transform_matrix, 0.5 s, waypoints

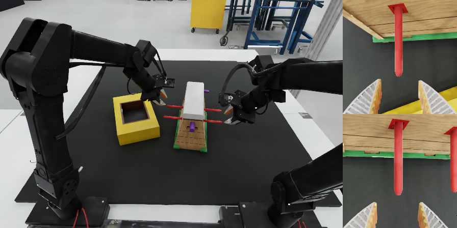R 285 -185 135, 34 39 -85, 94 -10 33, 31. L 376 49 137, 25 -48 -84, -94 10 -33, 29. Camera -208 -4 563, 76 3 -65, 4 -100 0
right matrix: -0.041 0.940 0.339 0.285 0.914 -0.102 0.393 -0.185 0.404 0.326 -0.855 0.135; gripper: 0.031
left matrix: -0.241 -0.939 0.247 0.376 -0.870 0.096 -0.483 0.049 0.429 -0.331 -0.840 0.137; gripper: 0.029

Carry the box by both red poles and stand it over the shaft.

right matrix: -0.057 0.932 0.359 0.298 0.899 -0.108 0.424 -0.168 0.434 0.347 -0.831 0.115; gripper: 0.030
left matrix: -0.245 -0.933 0.262 0.385 -0.870 0.092 -0.485 0.033 0.428 -0.347 -0.835 0.115; gripper: 0.030
